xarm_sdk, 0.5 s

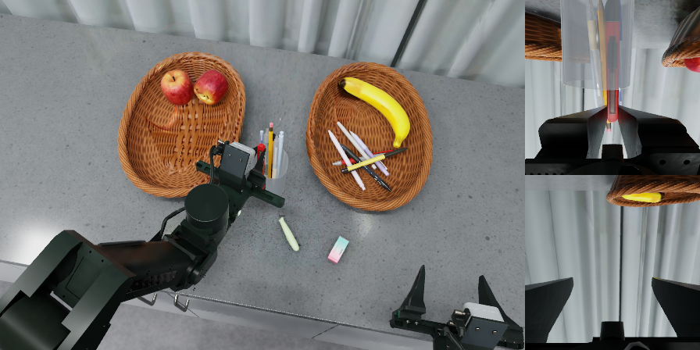R 245 -256 174, 100 -4 -6, 4 100 0, 84. L 440 59 127, 93 -34 -15, 34 94 -6, 12. Camera 93 10 775, 42 5 -90, 14 -99 1
right.set_servo_cartesian([244.8, -256.4, 174.2, -179.3, 86.6, 178.1])
right.set_gripper_position(850)
left.set_servo_cartesian([439.6, 59.2, 126.8, -159.2, 81.1, -179.2])
left.set_gripper_position(125)

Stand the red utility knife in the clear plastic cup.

right.set_servo_cartesian([252.6, -229.4, 164.6, -171.0, 82.6, 190.0])
right.set_gripper_position(434)
left.set_servo_cartesian([439.8, 59.4, 127.5, -159.2, 81.1, -179.1])
left.set_gripper_position(255)
